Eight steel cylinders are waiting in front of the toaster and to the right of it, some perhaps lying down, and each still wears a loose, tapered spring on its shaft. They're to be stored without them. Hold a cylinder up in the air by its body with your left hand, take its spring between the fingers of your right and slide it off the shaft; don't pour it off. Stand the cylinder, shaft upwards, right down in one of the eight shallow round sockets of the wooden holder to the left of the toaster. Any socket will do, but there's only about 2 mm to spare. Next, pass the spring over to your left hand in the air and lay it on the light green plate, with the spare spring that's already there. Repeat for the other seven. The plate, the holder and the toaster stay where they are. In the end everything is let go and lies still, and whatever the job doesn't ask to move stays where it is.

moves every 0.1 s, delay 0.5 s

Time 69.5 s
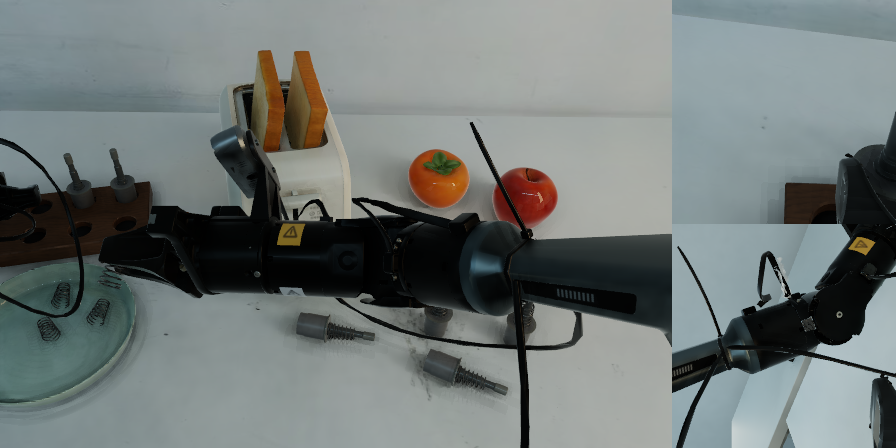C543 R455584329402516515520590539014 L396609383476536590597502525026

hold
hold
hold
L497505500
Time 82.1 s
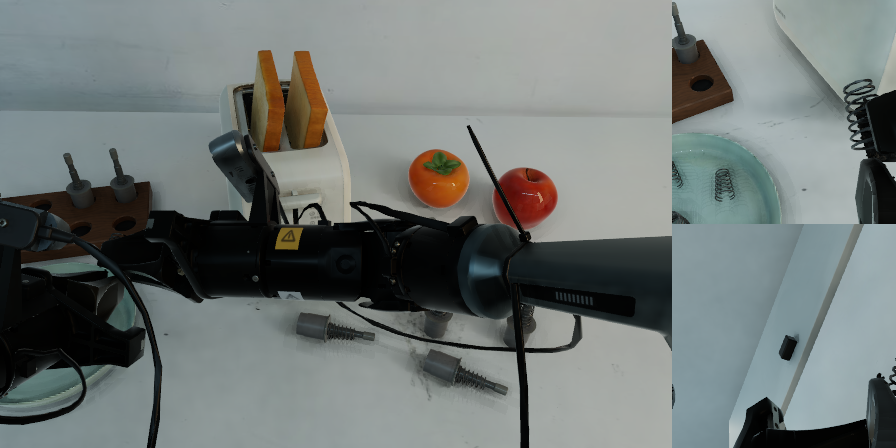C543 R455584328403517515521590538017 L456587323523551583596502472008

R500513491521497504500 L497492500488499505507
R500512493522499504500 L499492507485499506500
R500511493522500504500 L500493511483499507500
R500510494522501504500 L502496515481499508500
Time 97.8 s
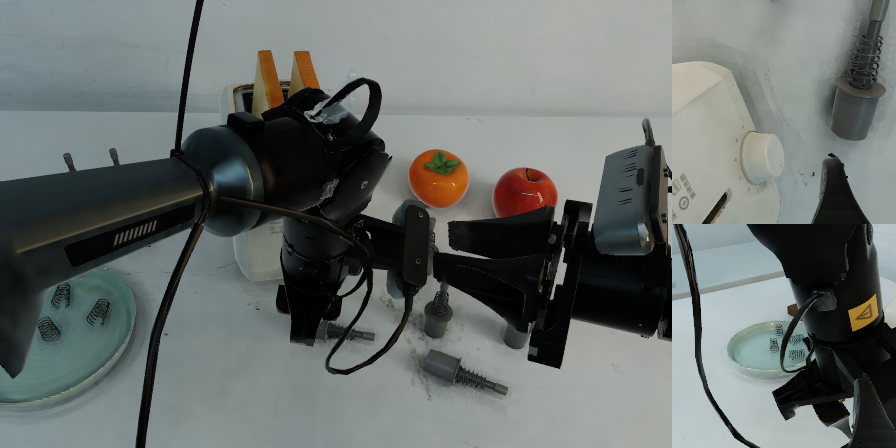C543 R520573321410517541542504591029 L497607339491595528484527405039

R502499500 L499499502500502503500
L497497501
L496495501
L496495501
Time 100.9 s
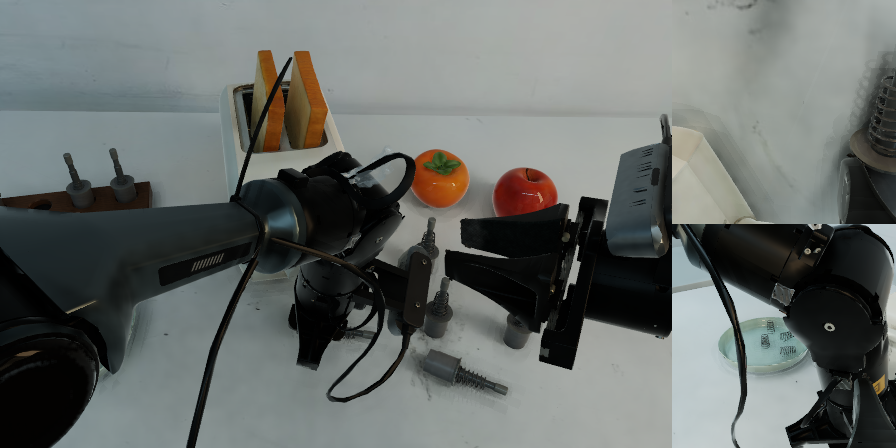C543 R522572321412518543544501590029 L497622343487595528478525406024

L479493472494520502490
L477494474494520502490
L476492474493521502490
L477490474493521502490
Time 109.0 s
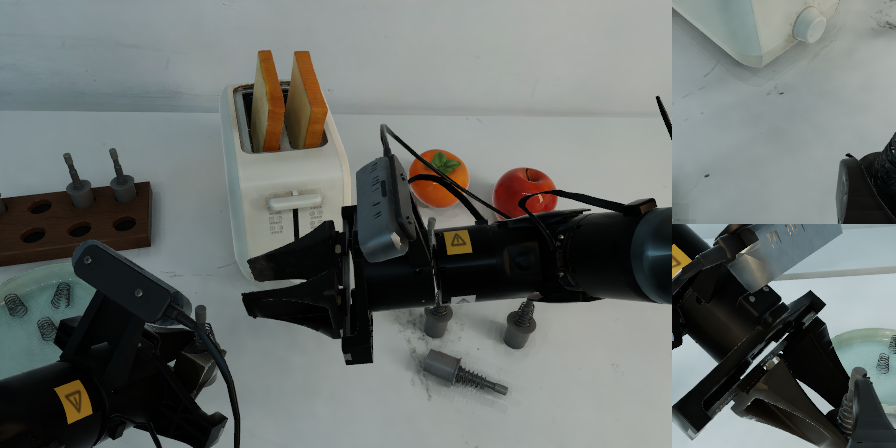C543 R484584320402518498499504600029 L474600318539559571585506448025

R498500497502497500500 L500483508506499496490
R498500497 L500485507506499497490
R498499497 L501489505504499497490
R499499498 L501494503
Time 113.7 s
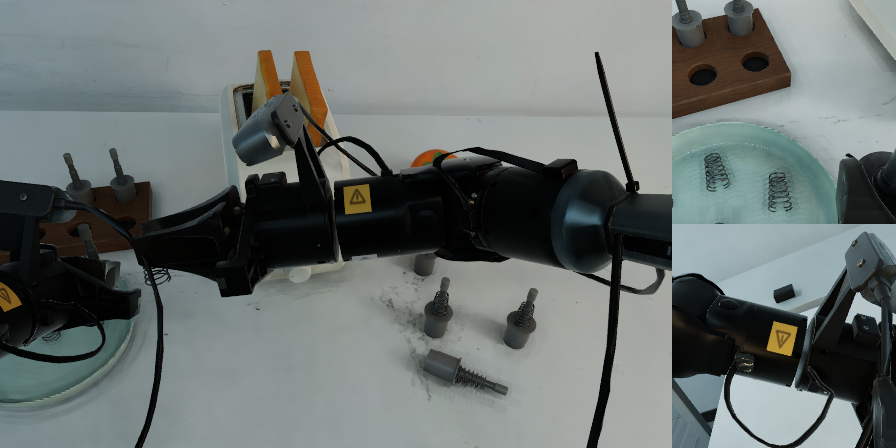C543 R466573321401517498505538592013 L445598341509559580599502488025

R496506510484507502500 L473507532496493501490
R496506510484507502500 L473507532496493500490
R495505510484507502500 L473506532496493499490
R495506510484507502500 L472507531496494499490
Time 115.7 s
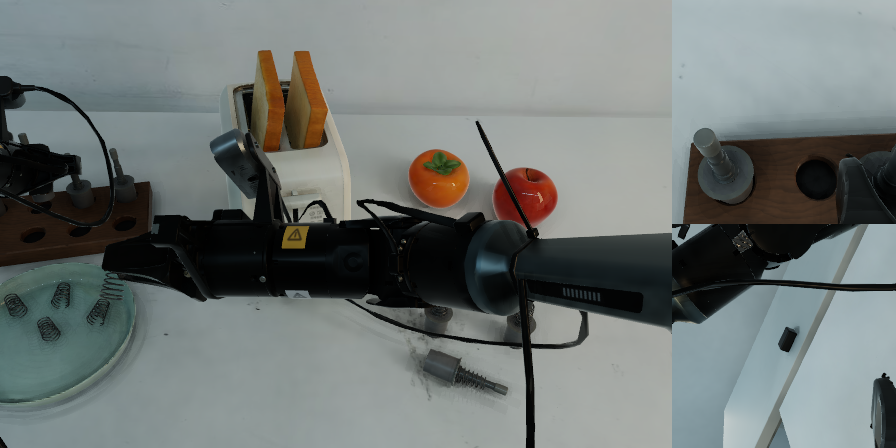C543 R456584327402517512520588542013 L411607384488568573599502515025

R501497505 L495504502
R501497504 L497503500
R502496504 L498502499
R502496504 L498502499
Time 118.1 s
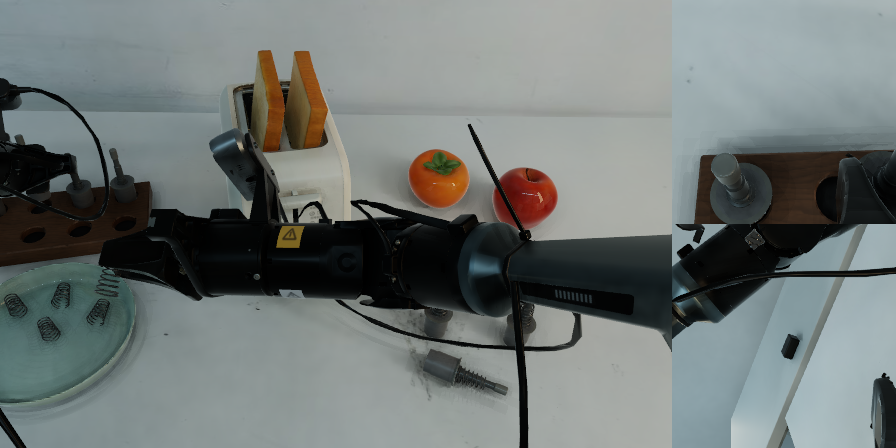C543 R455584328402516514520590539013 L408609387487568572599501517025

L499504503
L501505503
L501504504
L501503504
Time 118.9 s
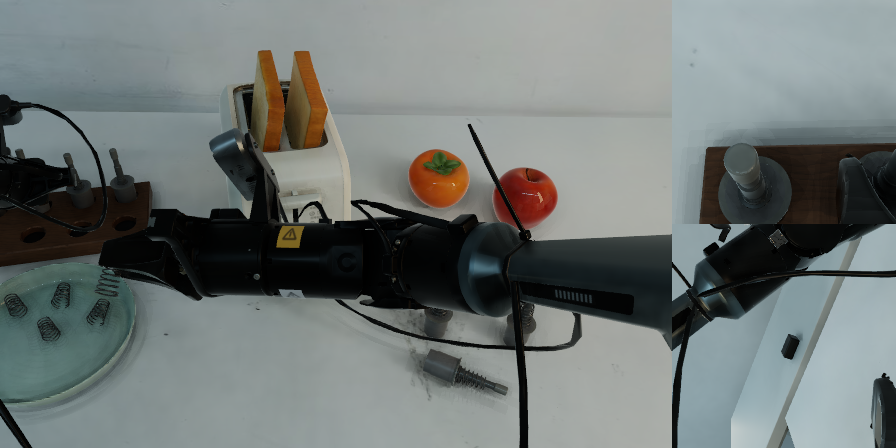C543 R455584328402516514520590539013 L406615388486570570598502518025

L502504502
L502504501
L502503501
L502502501
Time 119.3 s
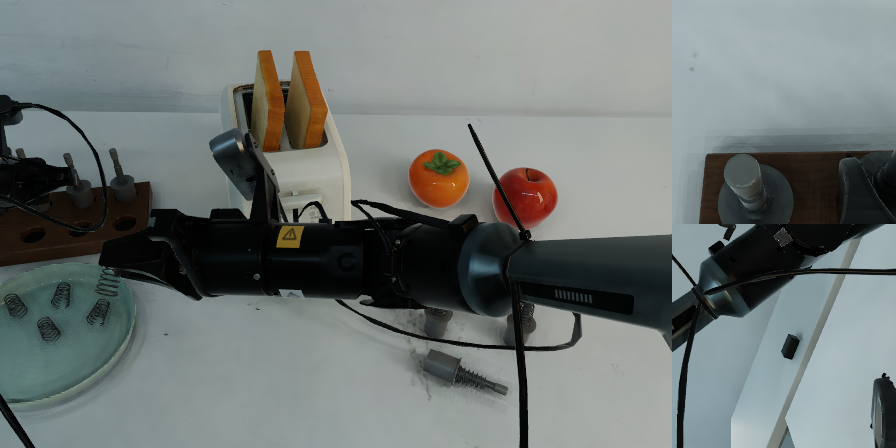C543 R455584328402516514520590539013 L406616389486569571598501518025

L501502501
L501502501
hold
hold
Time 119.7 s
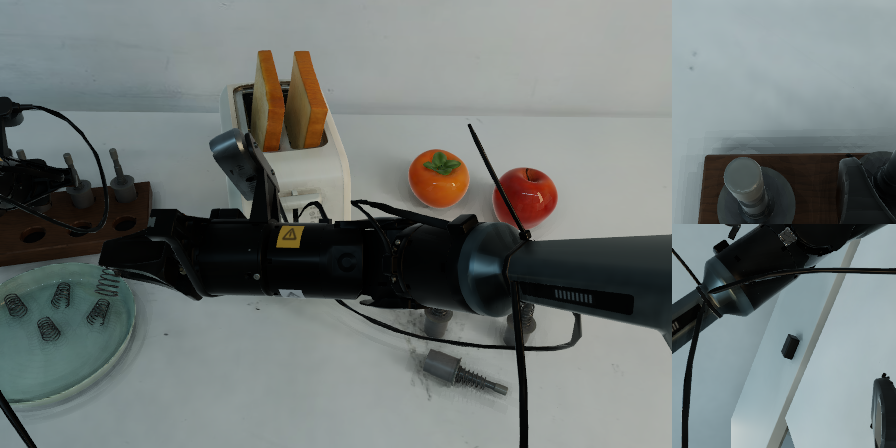C543 R455584328402516514520590539013 L405616389486569571598501518025

hold
hold
hold
hold
hold
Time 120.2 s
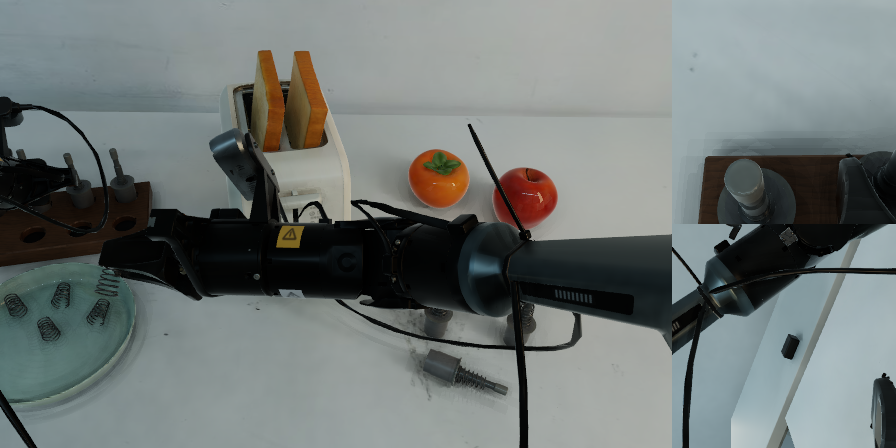C543 R455584328402516514520590539013 L405616389486569571598501518025

L501501500500500500514
R500501500 L500500500500500500511
L500495493500500500508
L500489486
L503486480
L506482478
L511480472501500499500
L515481467501501500500
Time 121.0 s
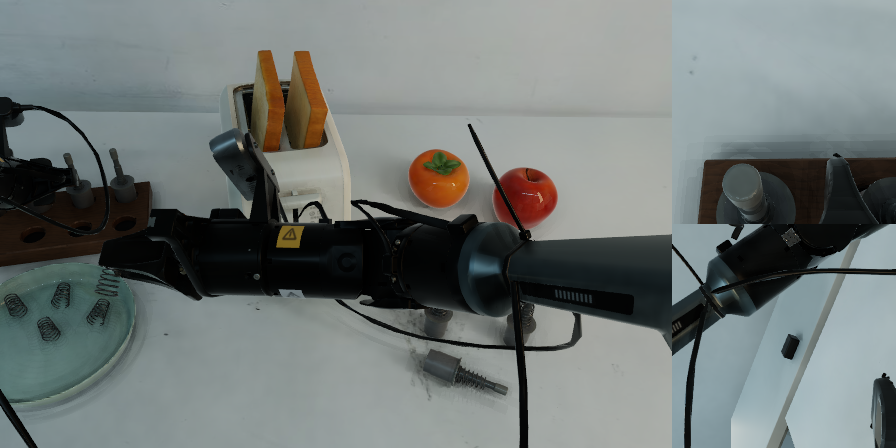C543 R455584328402516514520590539013 L405616389486568572598501518035

L518482464
L518482463501502500500
L518483463501502500500
L517483462502503500500
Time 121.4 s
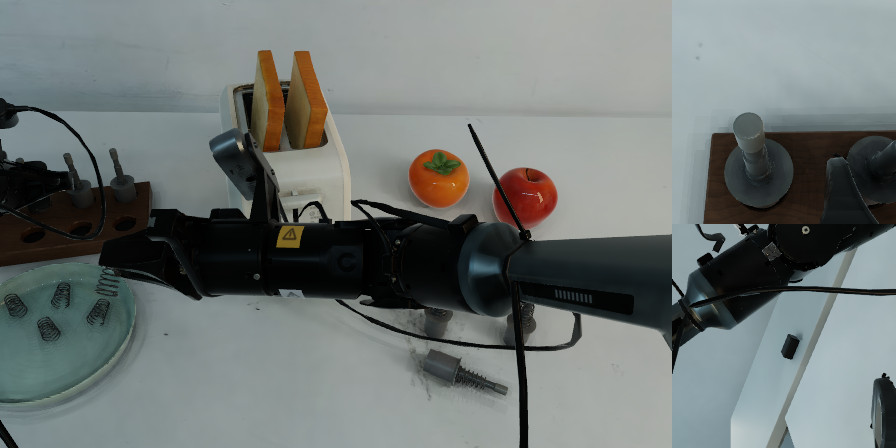C543 R455584328402516514520590539013 L408612382486569571598501518035

L517483462502503500500
L517484461502503500500
L517484461501503500500
L517485461501503500500
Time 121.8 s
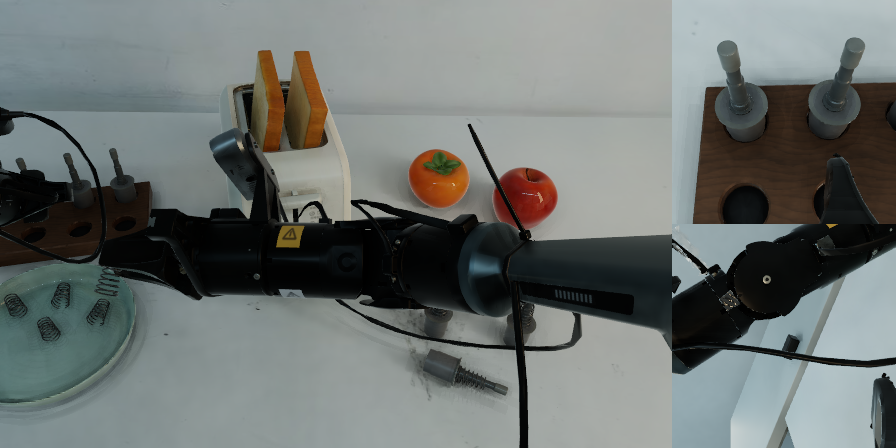C543 R455584328402516514520590539013 L413608372487568572599502515035

L517486461501503500500
L517487461501504500500
L518487461502504500500
L518487461502504500500
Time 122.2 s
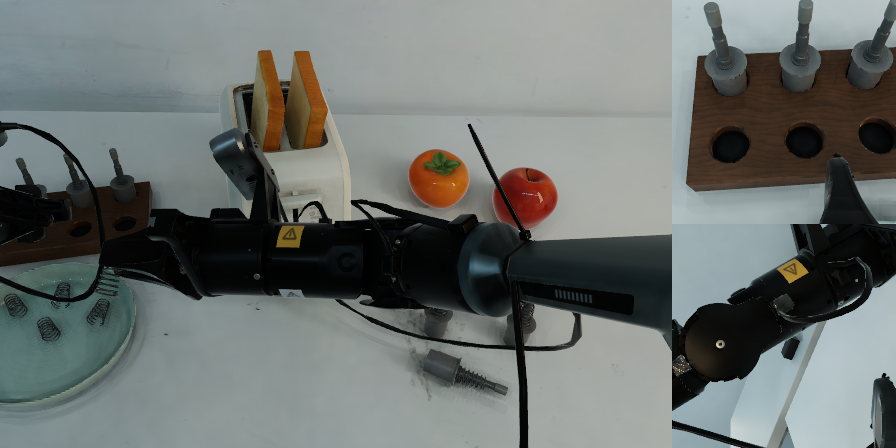C543 R455584328402516514520590539013 L419602360489566574599502512035

L519488461502505500500
L520489461501505500500
L521492461501506500500
L522494461501507500500
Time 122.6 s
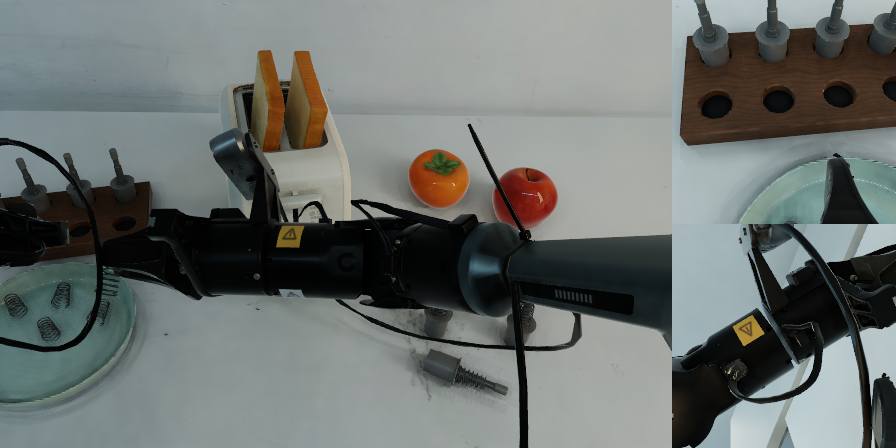C543 R455584328402516514520590539013 L424597348493565576600502508035

L524496461501508500500
L525496462502509500500
L527496463502510500500
L527496464502511500500
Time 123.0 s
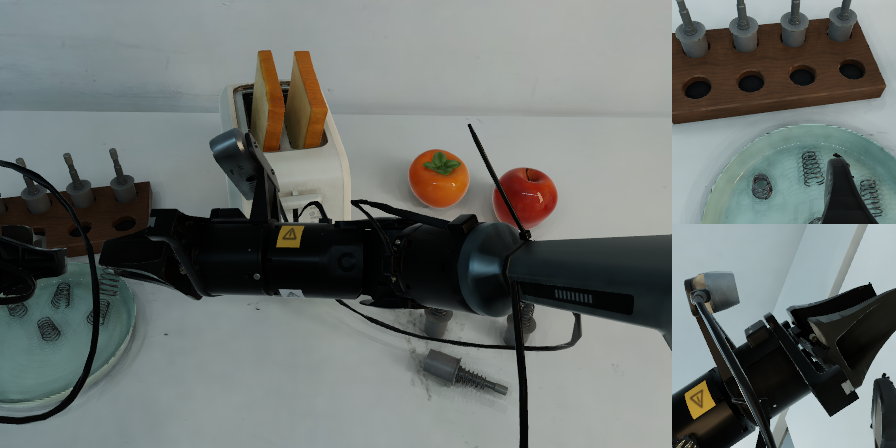C543 R455584328402516514520590539013 L431592337497561579600502502035

L530496469503512499500
L531496474503513499500
L521499482502509499500
L517500491502507500500
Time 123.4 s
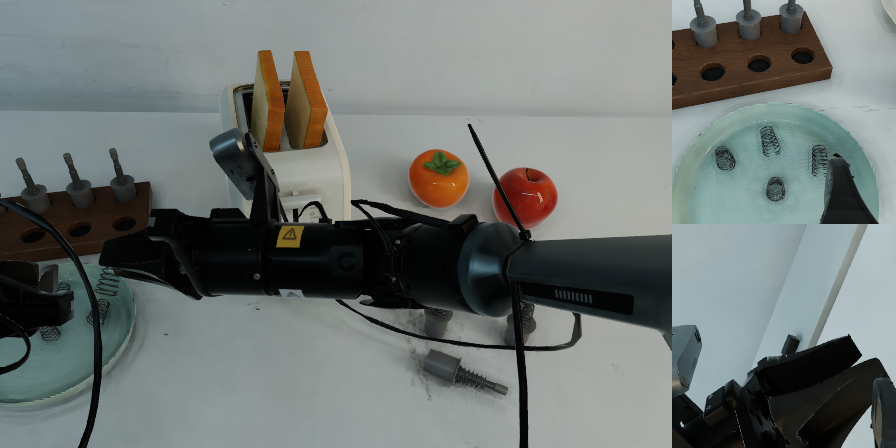C543 R455584328402516514520590539013 L440589326506557582600502491035

L517501496502506500500
L514502504501505500500
L509505509
L505507511
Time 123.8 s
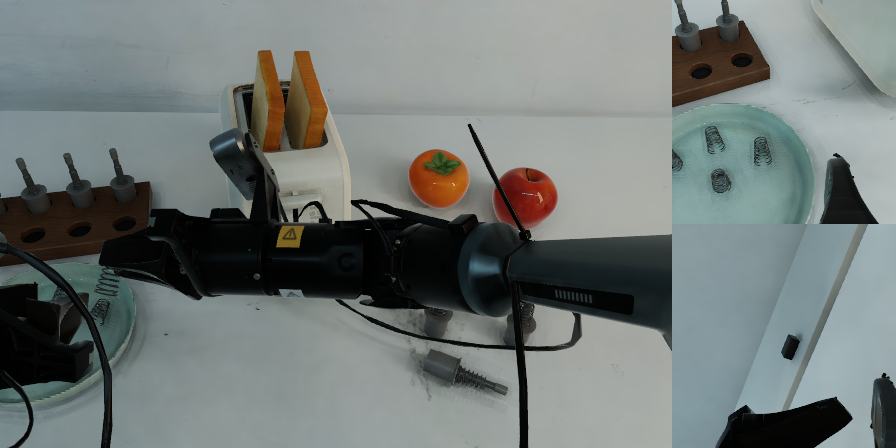C543 R455584328402516514520590539013 L450586318518552583597502478035

L504505510
L503504509
L502504508
L502503508
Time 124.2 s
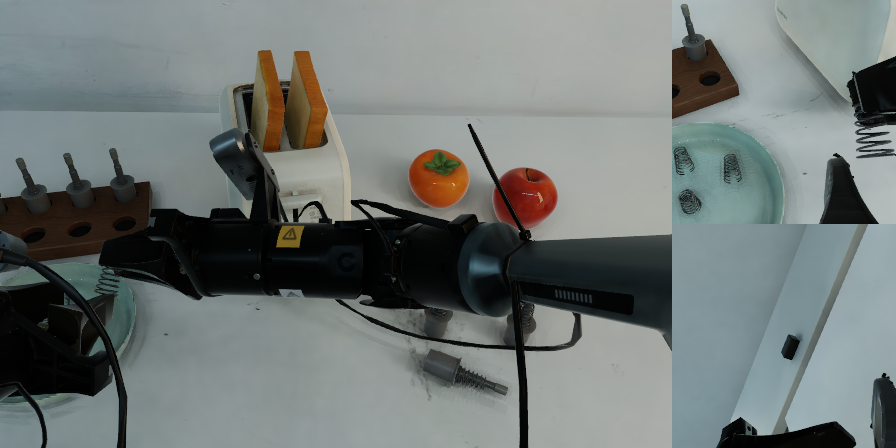C543 R455584328402516514520590539013 L454585319523550584596502472035

L502503507
L501502505
L501502503
L500502502499499500474
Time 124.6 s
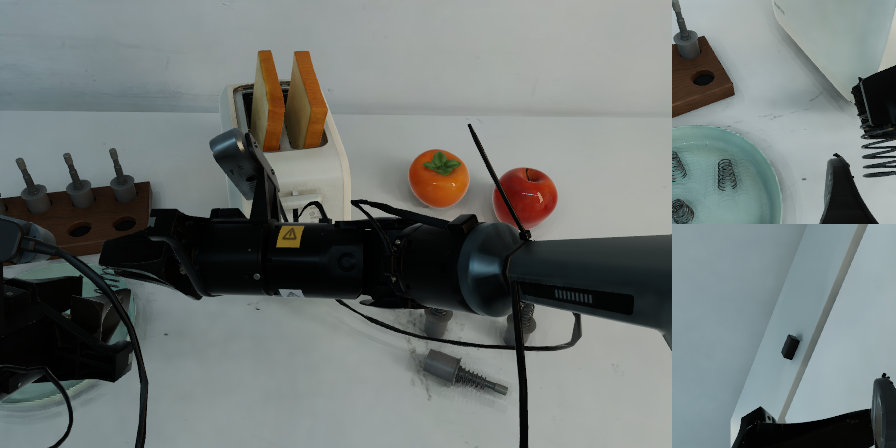C543 R455584328402516514520590539013 L456587323523551583596502472035

L500502500499499500474
L500502500499500500487
L500502500499500500492
L500502500499500500492
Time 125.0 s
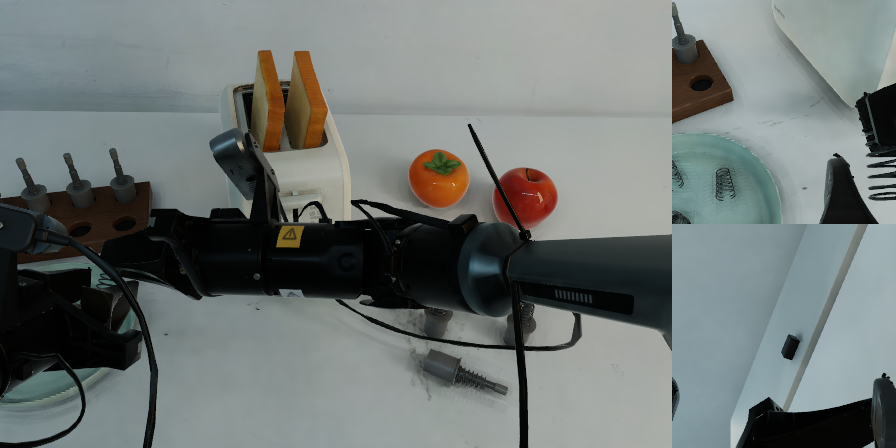C543 R455584328402516514520590539013 L456588325523551583596502472035

L500502499500500500492
R500500500500500500517
R500500500499500500517
R500500500500500500510 L500502499
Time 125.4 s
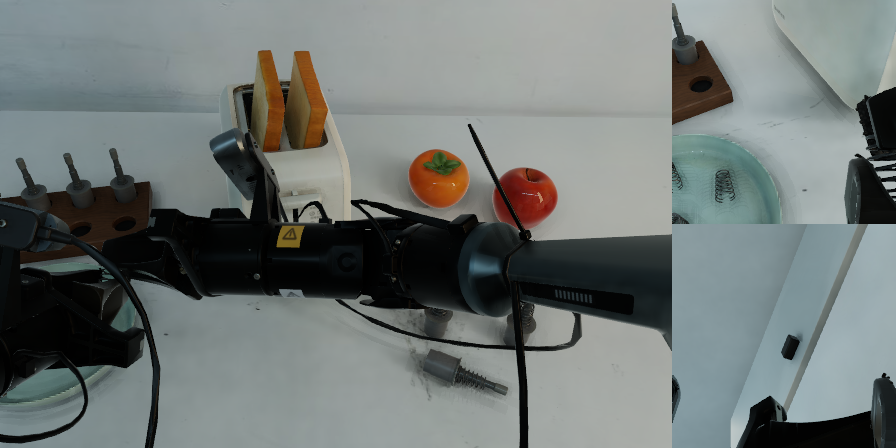C543 R455584328402516514520590539013 L456588325523551583596502472018

L499502499
L499502499
L499502499
hold
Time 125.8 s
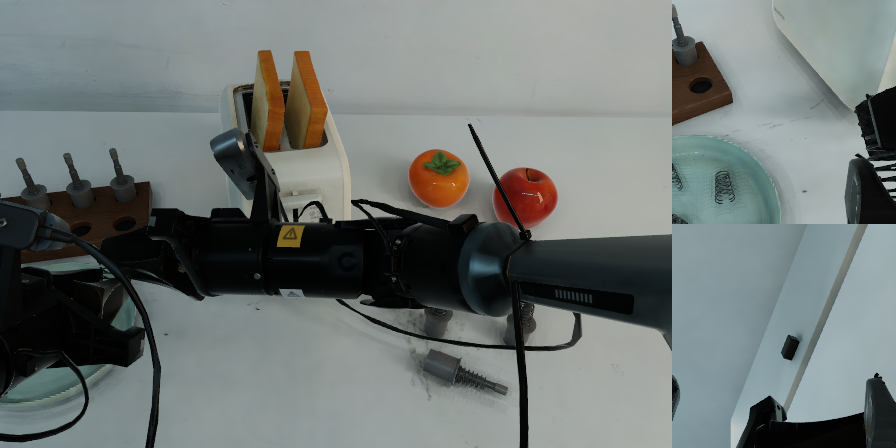C543 R455584329402516514520590539029 L456588325523550583596502472018

hold
hold
hold
R505500500 L489502503499496500490
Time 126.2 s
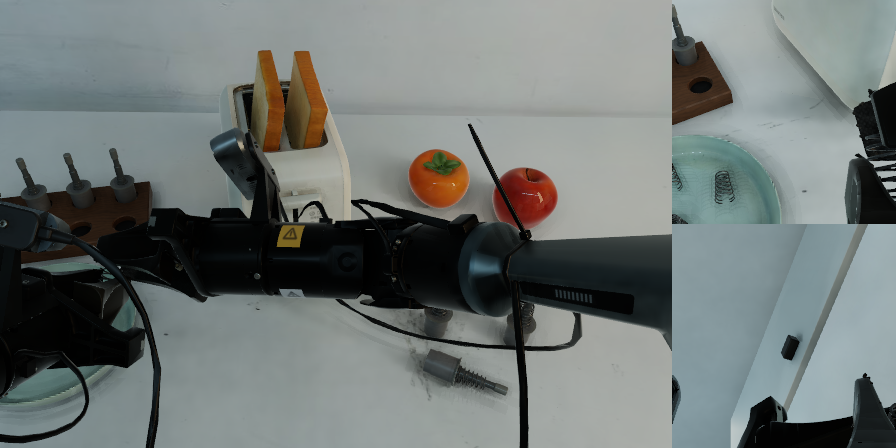C543 R455584329402516514520590539029 L456588325523551583596502472018

R510499501 L478504506498492501490
R513498499 L469510509494489501490
R515495498 L466516509491488502490
R516493496503499500500 L465521509488488501490
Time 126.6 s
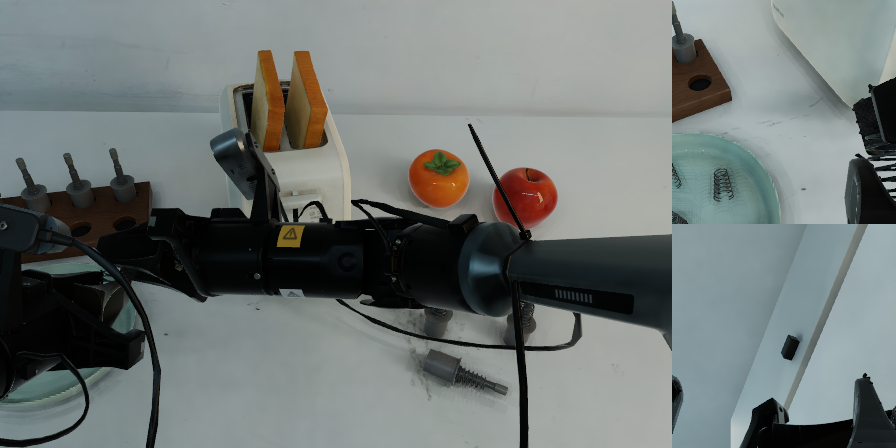C543 R455584329402516514520590539029 L456588325523551583596502472018

R516492494504499500500 L466522509487488501490
R517493493504499500500 L465522508485488501490
R517493493505498500500 L465521508484487500490
R518493493505498500500 L464520508484487500490
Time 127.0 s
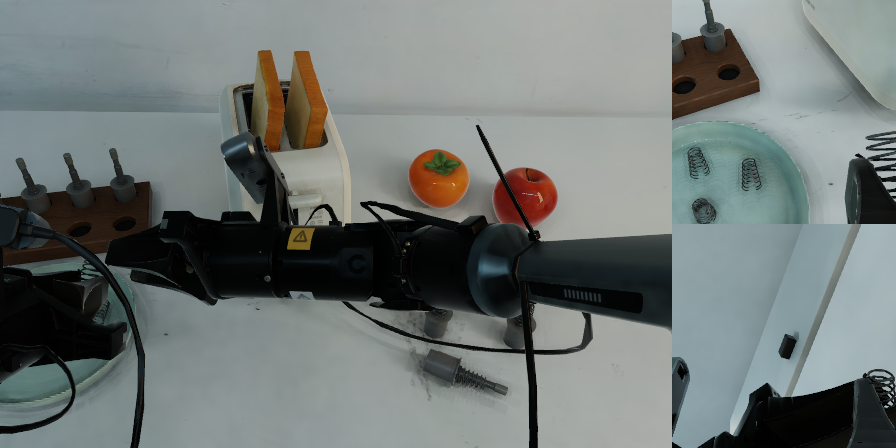C543 R458585329403517515521590537029 L448591327514555582598502482018

R518493492505498499500 L464519507484487499490
R518493491505498499500 L464519507484488499490
R517493491506498499500 L464520507484488499490
R517494491506498499500 L466522507485489498490
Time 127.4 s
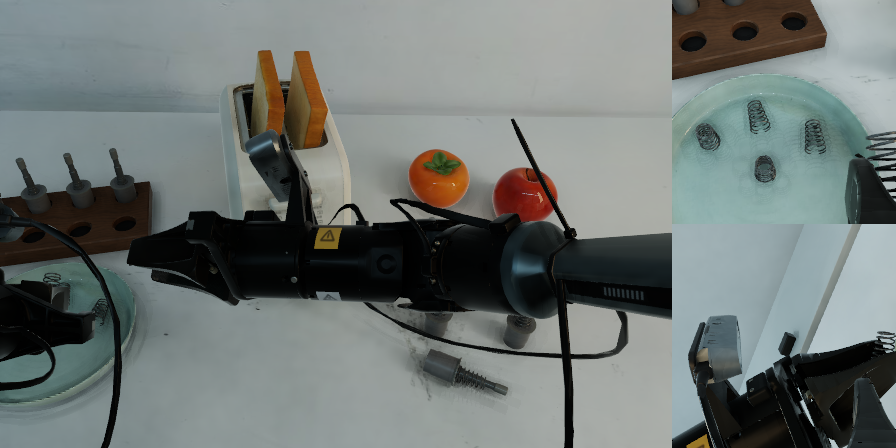C543 R463583327402516515521589540029 L437599329502567574600502495018

R516494491506498499500 L469524507487490498490
R512495493504498500500 L480516504491494498490
R512495492505498500500 L487515503494496498490
R514495492505498499500 L491516502496497499490
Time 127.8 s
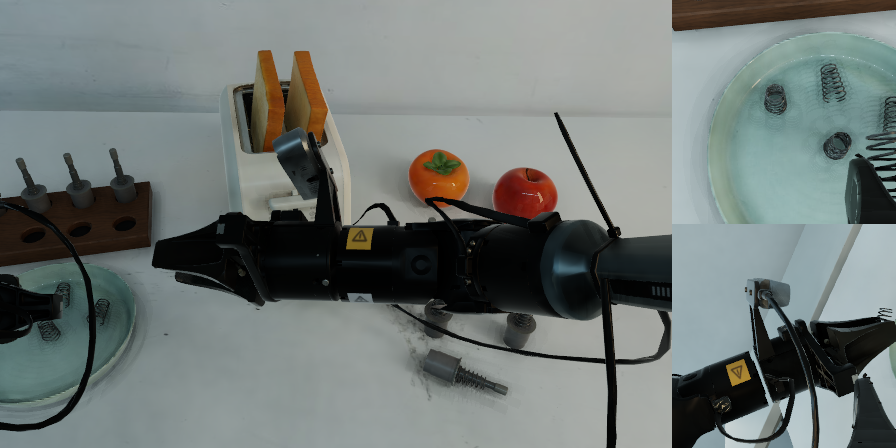C543 R469582325402517514521588543029 L425606332493579560599502510018

R511495493505499499500 L494512501498498499490
R510495493504499499500 L497511502
R509496493504499499500 L499511502
R509496494504499500500 L501514501
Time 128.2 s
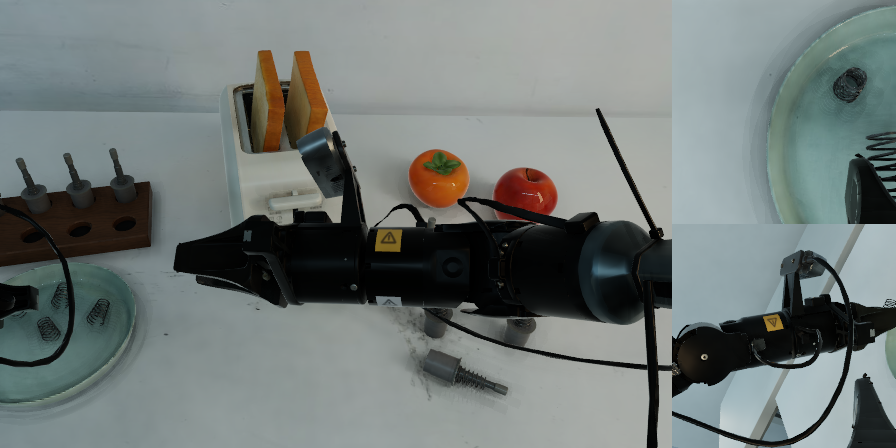C543 R473580323402516514521586547029 L417613334489586550598502518018

R508497495504498500500 L501513500
R506497496503498500500 L501509500
R506497495503499499500 L501507500
R508496494503499499500 L500507499
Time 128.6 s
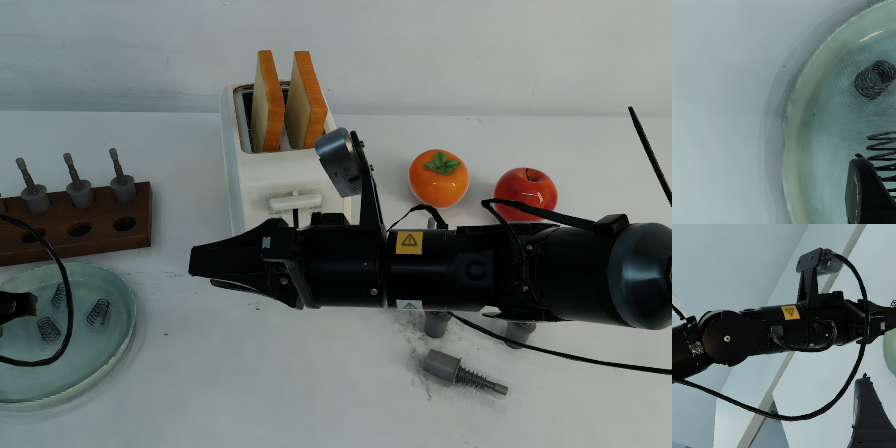C543 R476579322402517514522584550029 L415617334489587548598502520018

R509496493504499499500 L500508499
R509497494504499499500 L500509499
R506498495503499499500 L500506499
R504498496 L500503499
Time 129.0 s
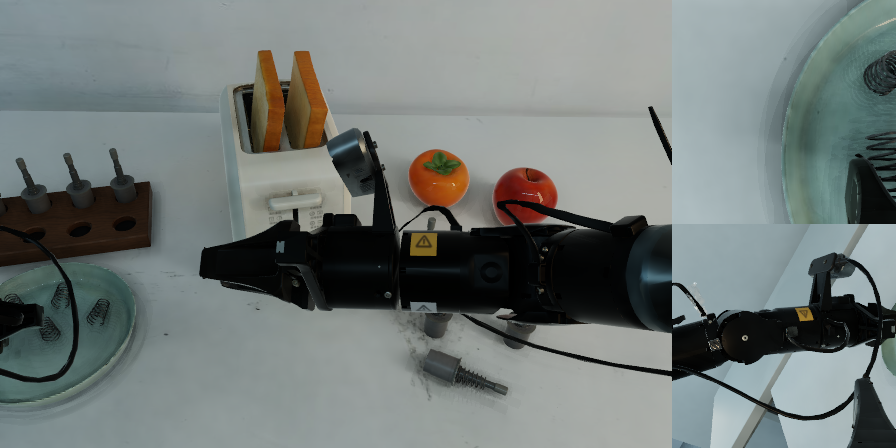C543 R478579321402516514521583552029 L415621334489587548598501520017

R502498497
R502499498
R502499498
R502499498
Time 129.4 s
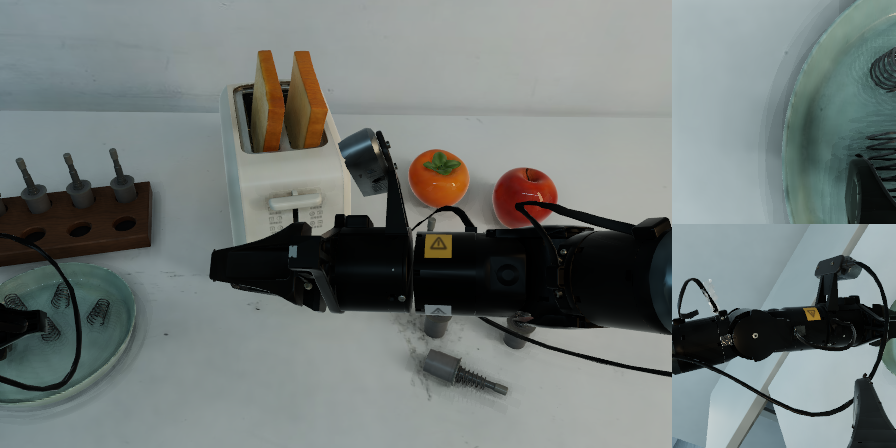C543 R480578320402517515522581554029 L415623334489587548598501520017

R502499498
hold
hold
hold
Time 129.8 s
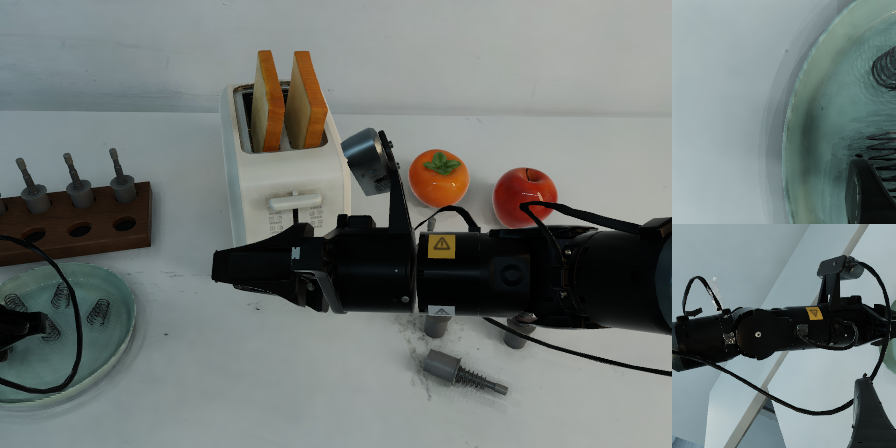C543 R481578320402517514522581554029 L415623334489587548598501520017

hold
R505498497502500500500 L501501499499500500514
R510497495504500500500 L501501499499500500508
R513495493505500499500 L499490499
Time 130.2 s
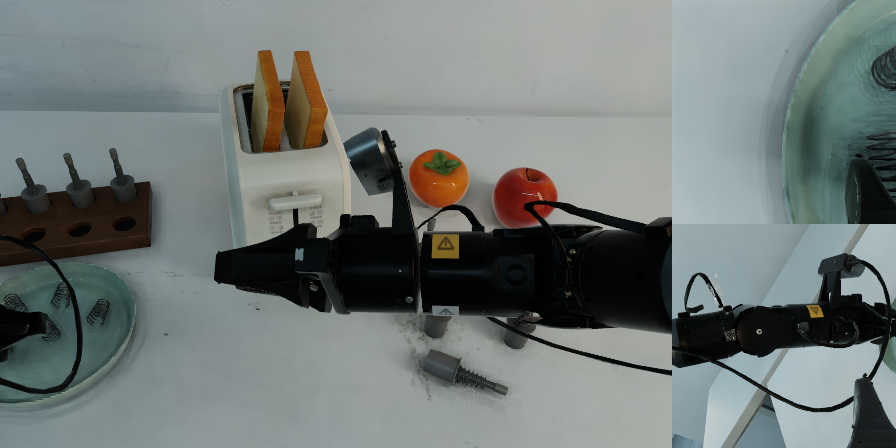C543 R481577319402517514522581555029 L415623334489587548598501520017

R514495493506500499500 L498479499
R514494492506501499500 L500472500
R514495492506501499500 L502469503
R514495492506501498500 L510474505502505502500
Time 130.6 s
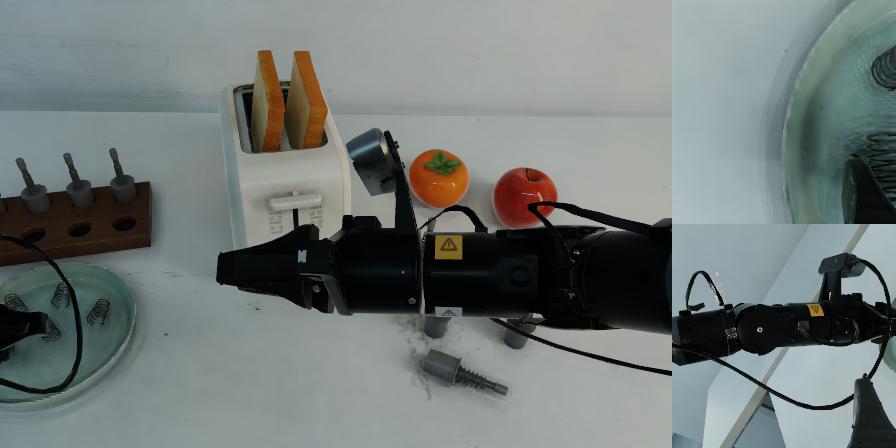C543 R483577318402517514522580556029 L415623334489587548598501521027

R515495493506501498500 L518480506501510503500
R515495493507501498500 L530484507500517504500
R515495494507502498500 L538486508499521506500
R514495493507502498500 L543487507499524506507
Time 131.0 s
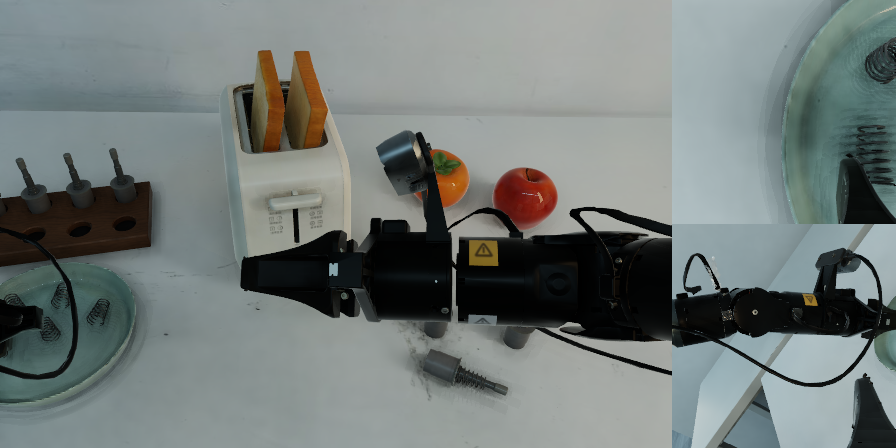C543 R487575316403517516523575562029 L416618333490588546598501520025

R514496494507502497500 L544488505499524506507
R515496495507503497500 L544489503499525507508
R515497496507504496500 L544490502500524506505
R516497497508505496500 L544490501500524506506
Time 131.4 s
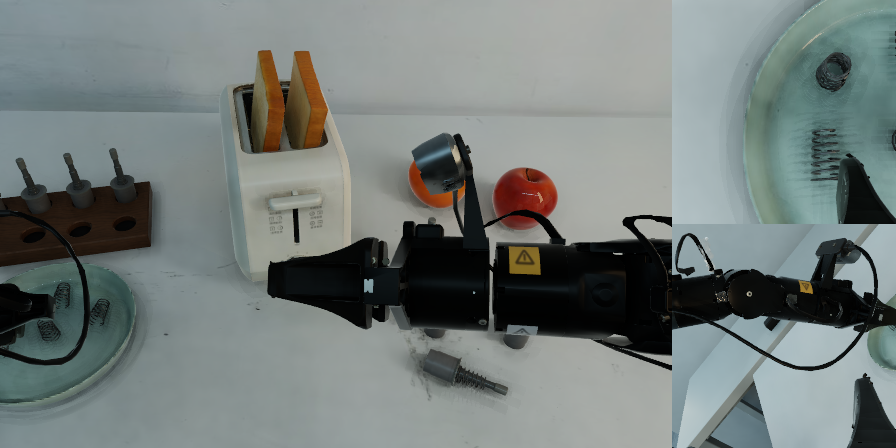C543 R492573313403517518525570567029 L423615334494589546600504505025

R516497498508505496500 L543491500500524507500
R516498498508505496500 L543492499500524507500
R516499498508505495500 L542493499500524507500
R517500498508505495500 L542494499500525507500
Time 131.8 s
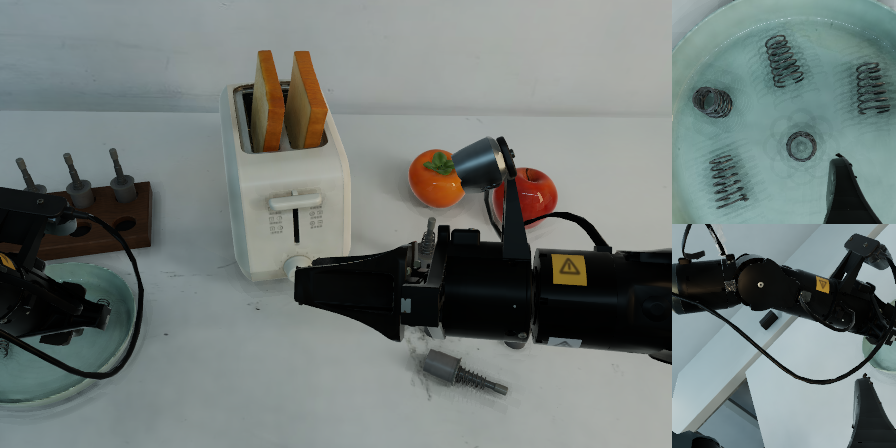C543 R497570310404517520526564572029 L438614335501590544597509479036

R517500499508505495500 L542495499500525507500
R517500499508505495500 L542496498500525507500
R517501498507505495500 L542496498500524507500
R517502498507505495500 L542496498500524508500
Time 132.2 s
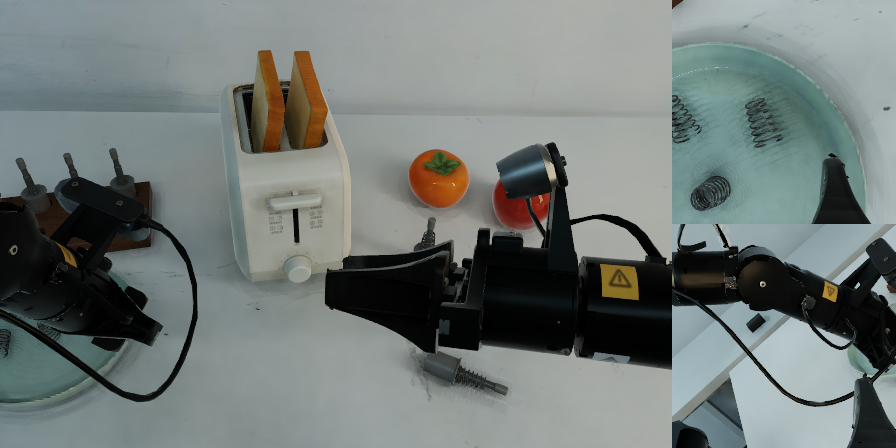C543 R502568308405517526531555577029 L452612335507590542588514454039

R518503498508505496500 L543495498500524508500
R518503498508505496500 L543495498501524508500
R517503497508505495500 L543495498501524508500
R517503497507505495500 L543495498501524508500
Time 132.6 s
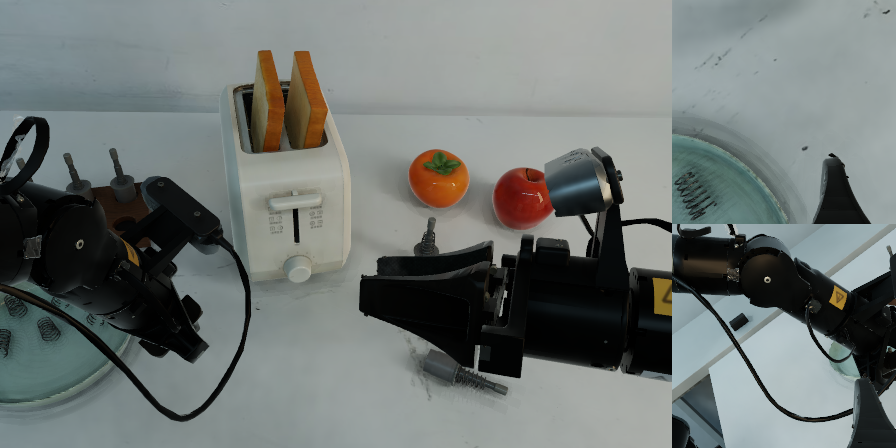C543 R507566306406518531535546581029 L466611334512591539571519432039

R517505497507505495500 L543494498501524508500
R517506497507505495500 L543494497501524508500
R517507496508504495500 L542493495501524508500
R517507496508504495500 L542493495501524508500
